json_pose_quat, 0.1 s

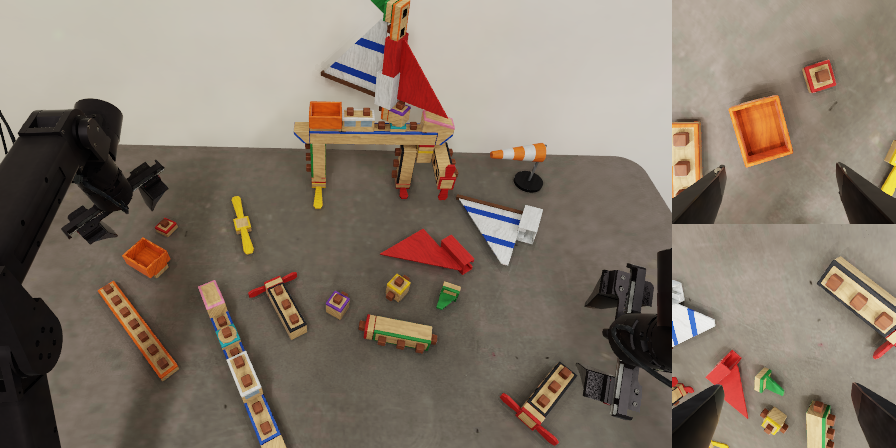R 276 -320 183, 48 3 -88, -85 25 -46, 75. L 491 356 142, 27 8 -96, 71 -69 14, 67. Camera 6 11 716, 65 0 -76, 2 -100 1
{"right": {"position": [0.276, -0.320, 0.183], "rotation": [0.203, -0.596, 0.764, -0.141], "gripper": 0.075}, "left": {"position": [0.491, 0.356, 0.142], "rotation": [0.016, 0.907, 0.396, 0.142], "gripper": 0.067}}

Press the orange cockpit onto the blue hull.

{"right": {"gripper": 0.077}, "left": {"position": [0.486, 0.357, 0.121], "rotation": [-0.029, 0.882, 0.453, 0.122], "gripper": 0.066}}
